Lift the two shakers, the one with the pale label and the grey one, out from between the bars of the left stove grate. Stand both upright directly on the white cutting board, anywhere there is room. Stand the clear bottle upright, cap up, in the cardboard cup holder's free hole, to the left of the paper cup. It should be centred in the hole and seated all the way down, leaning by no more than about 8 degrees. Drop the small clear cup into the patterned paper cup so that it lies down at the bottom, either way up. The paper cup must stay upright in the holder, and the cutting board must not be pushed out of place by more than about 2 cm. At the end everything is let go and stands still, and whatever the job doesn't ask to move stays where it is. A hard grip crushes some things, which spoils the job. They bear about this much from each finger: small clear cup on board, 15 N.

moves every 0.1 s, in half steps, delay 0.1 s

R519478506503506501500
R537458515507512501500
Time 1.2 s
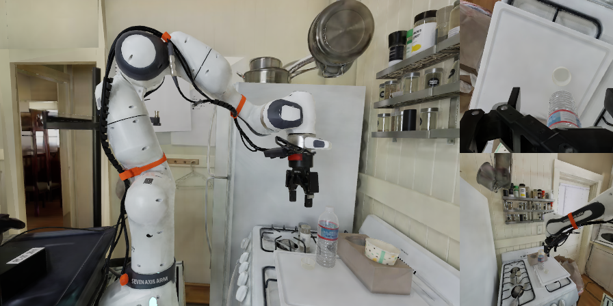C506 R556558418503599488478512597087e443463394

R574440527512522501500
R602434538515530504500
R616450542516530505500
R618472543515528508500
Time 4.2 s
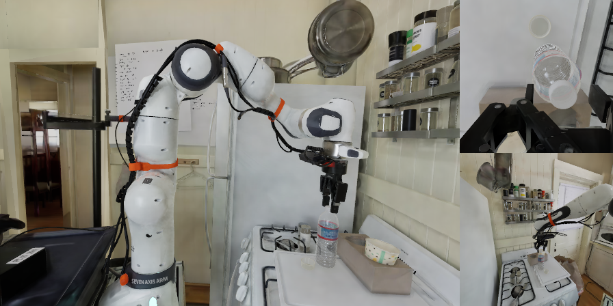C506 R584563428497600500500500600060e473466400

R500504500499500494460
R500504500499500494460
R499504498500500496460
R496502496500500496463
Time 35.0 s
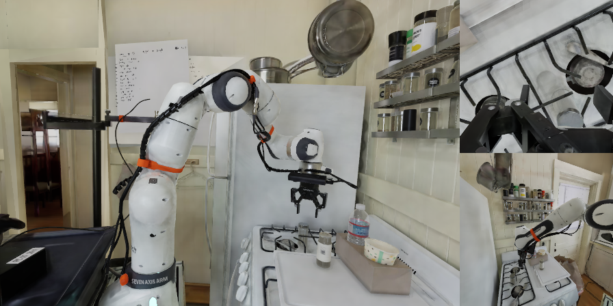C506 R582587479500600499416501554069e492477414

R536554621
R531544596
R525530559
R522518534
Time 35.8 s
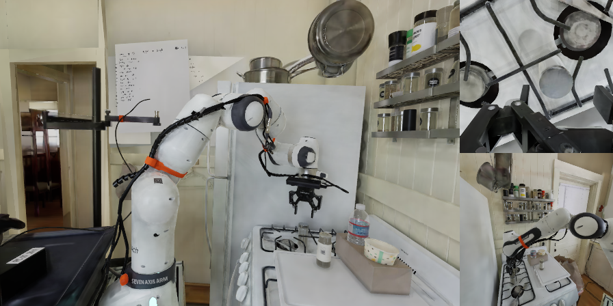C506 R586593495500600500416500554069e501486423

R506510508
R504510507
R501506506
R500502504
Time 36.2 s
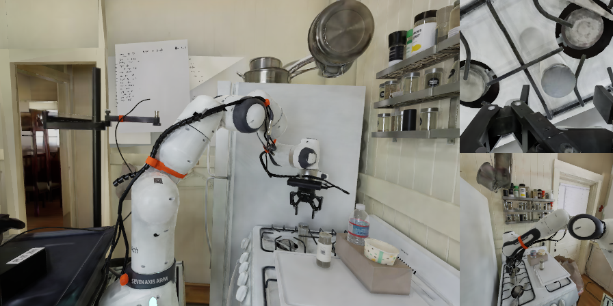C506 R587595496500600500416500554069e502487423

hold
R498496501
R497496499
hold
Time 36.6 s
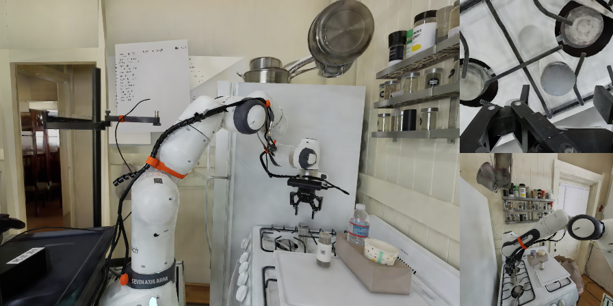C506 R587595497500600500416500554069e502488423

R498498496
R498498496
R498498496
R498498496
R498498496
R501524497
R501550497
R502570499
R505582502
R509582504
R509578504
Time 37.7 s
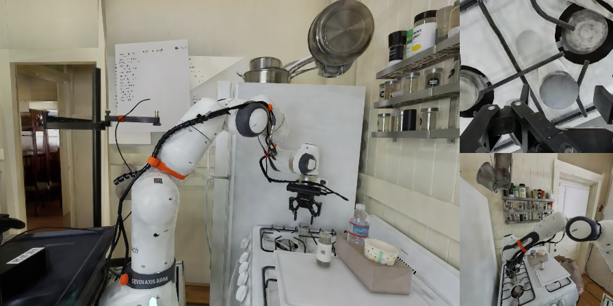C506 R586602496498600498416499554069e504490424

R510554506
R510534506504500496500
R508516507504500496460
R509506504504500496460
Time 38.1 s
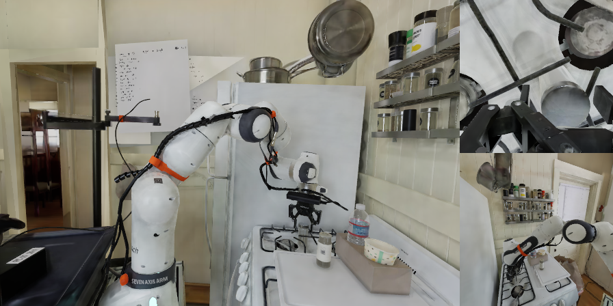C506 R587610496498600498416499554067e506494425

R507506505504500496460
R506506504503500496460
R504506503503500496460
R502506499501500497460
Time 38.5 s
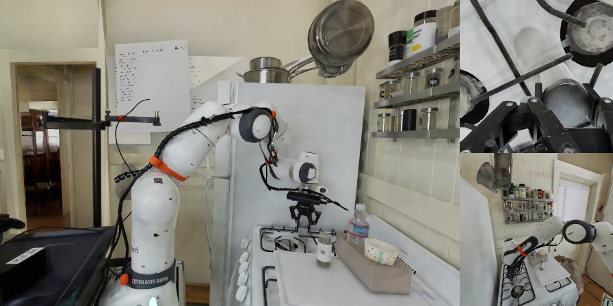C506 R588610497499600500416499554044e506494425

R499506498502500499460
R496506497500500500460
R496508496
R496506496
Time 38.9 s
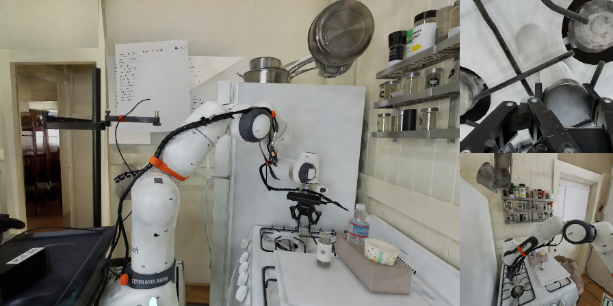C506 R588610497500600500416500554044e506494425

R496506496
R496506496
R496476496
R496446496
R496398496
R496350496
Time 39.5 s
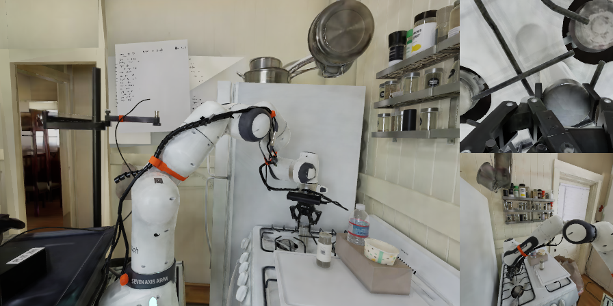C506 R588609497501600500416501554044e505492425

R482330469
R467328443
R446376397
R428424357501496506490
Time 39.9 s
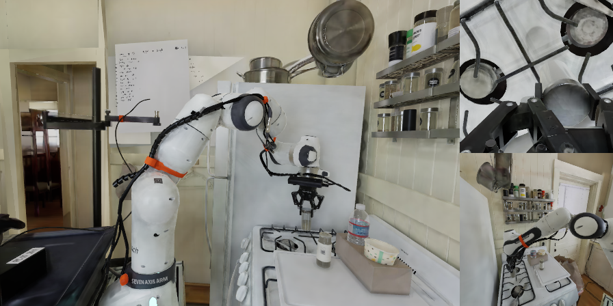C506 R588587492503600500417502556044e497483420

R413462333501494506490
R408478327502494504490
R408480331503494501490
R407476334
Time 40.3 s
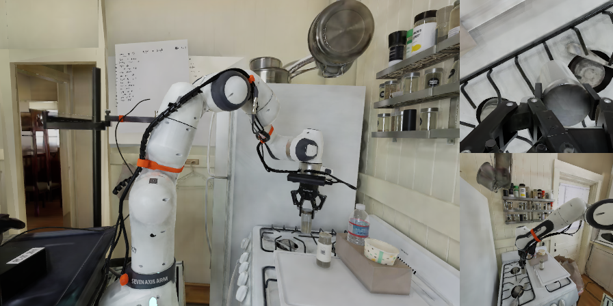C506 R580586469500600499417500556044e487473411

R411470337504494498490
R413468338504494498490
R419468348504494498490
R423472357504494496490
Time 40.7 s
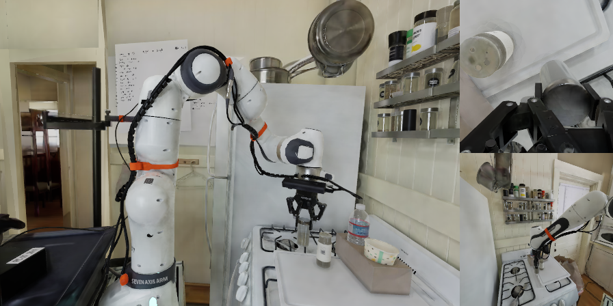C506 R567586440498600498417499556044e471466402

R440488389504494496490
R451504417504494496490
R471516456504494496490
R485524483505494497490
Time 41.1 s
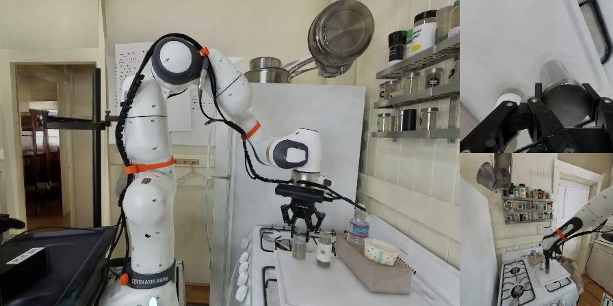C506 R559588424499600498417500556044e461463398

R498516501504494498490
R506510508504494498490
R514504511504494498490
R517506512504494498490
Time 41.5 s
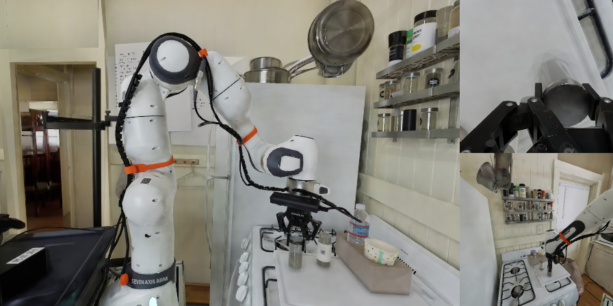C506 R556593422499600499417500556044e460463398

R517500512504494498490
R517498512502494499490
R514498511502494499490
R514498511503494501490
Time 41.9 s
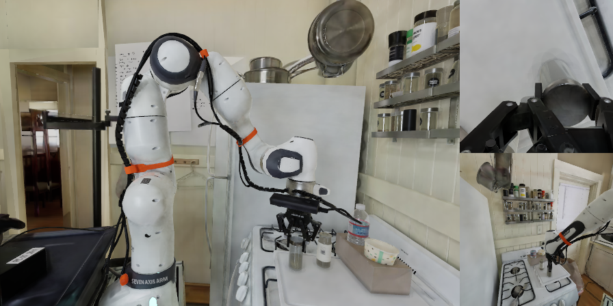C506 R556594422500600499417500556044e460463398

R514498511503494501490
R514498511503494501490
R514498511
R514498511
R511498508
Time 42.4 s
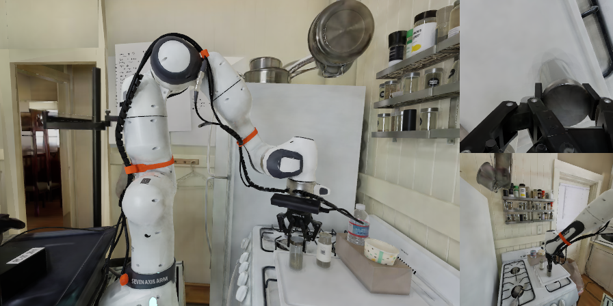C506 R557594423500600500416500554044e461463398

R507498505
hold
hold
hold
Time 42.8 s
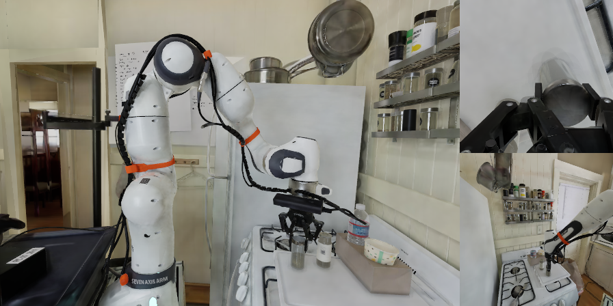C506 R559594424500600500416500554044e462463399

R496498497
R496498497
R496498497
R496498497
R496498497
R496498497
R496498497
R496498497500500500524
R496498497500500500524
R497498499500500500524
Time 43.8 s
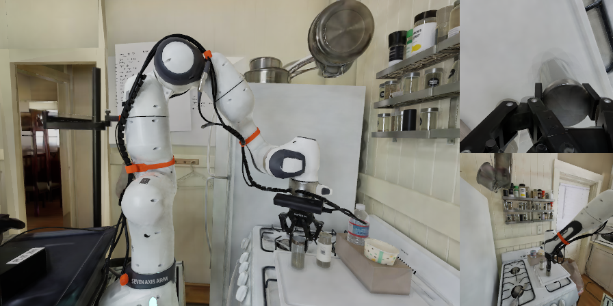C506 R559594424500600500416500554048e462463399

R497498499499500498517
R500498500499500498507
hold
hold
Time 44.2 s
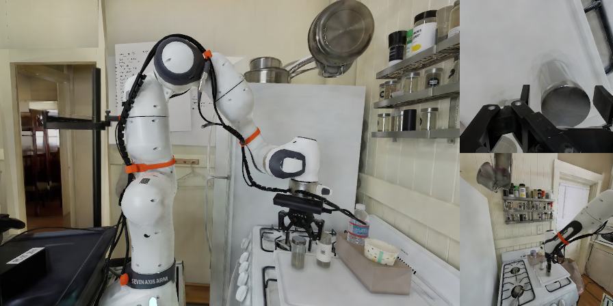C506 R558594423499600500416499554068e461463398

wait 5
R500460500
R500424500
R497386499
R498360501
R496372502
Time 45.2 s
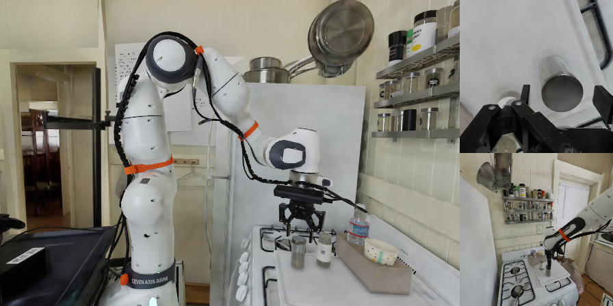C506 R559582423500600499416501554068e455463398

R496394502
R496438502
R496472502
R499494503503500505500
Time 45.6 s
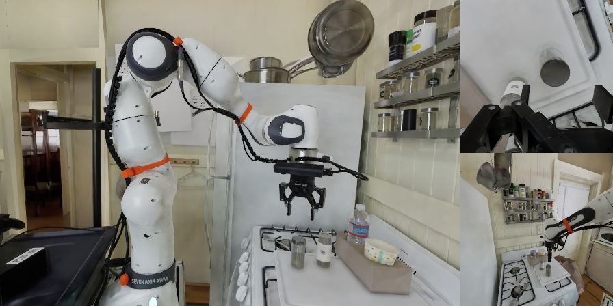C506 R558568423502600499416503554068e447463397

R501502502503500505500
R502502504503500505500
R502502504503500505500
R503502505
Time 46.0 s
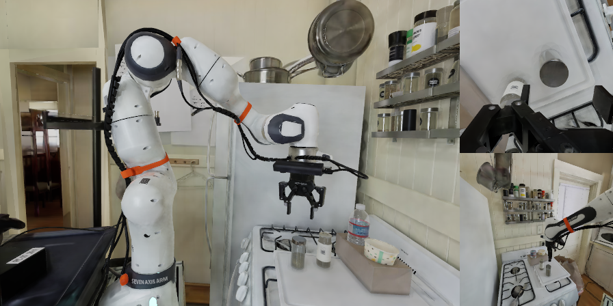C506 R558568423501600499416502554068e447463397

R505502506
R505502506
R504502504
R504502503
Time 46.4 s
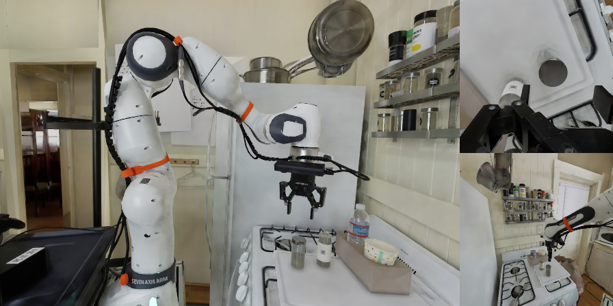C506 R558568423500600500416500554068e448462396

hold
hold
hold
hold
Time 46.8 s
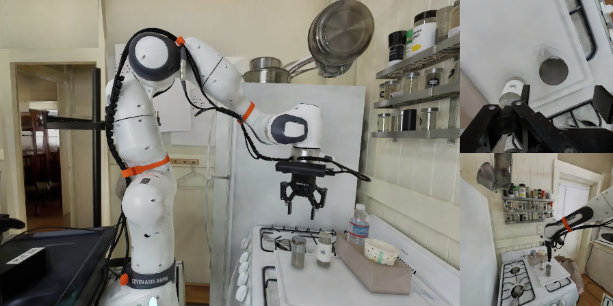C506 R559569424500600500416500554068e449462397

hold
hold
hold
hold
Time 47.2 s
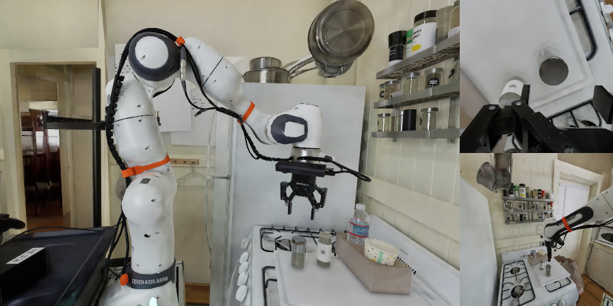C506 R559569424500600500416500554068e449462397

hold
hold
hold
hold
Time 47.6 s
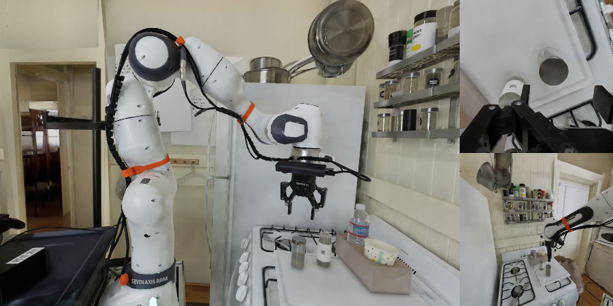C506 R559569424500600500416500554068e449462397

hold
hold
hold
hold
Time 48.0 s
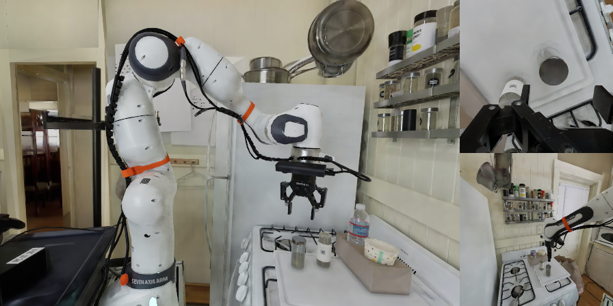C506 R559569424500600500416500554068e449462397

done
